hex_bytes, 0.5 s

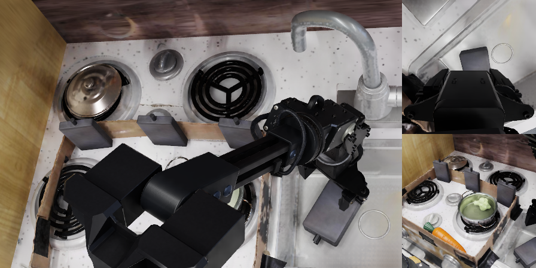R -28 687 263, -10 99 0, 68 7 -73, 52. Camera 705, -23 87 44, 97 26 0

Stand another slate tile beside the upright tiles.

84B8768DE7427BA698002
